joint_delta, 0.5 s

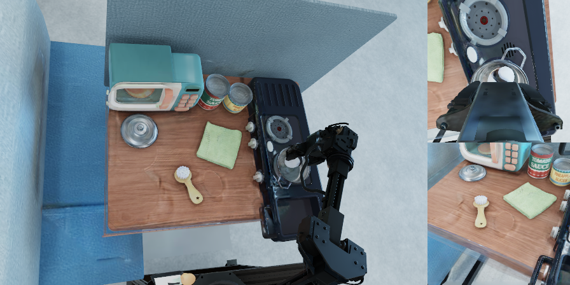R joints -35 23 -9 3 75 -24, 323 -215 112, 0 -2 -100, -19 -98 2, 50. Camera 137 253 752, 30 -34 -89, -7 -94 33

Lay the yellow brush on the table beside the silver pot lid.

R599361636497498445487
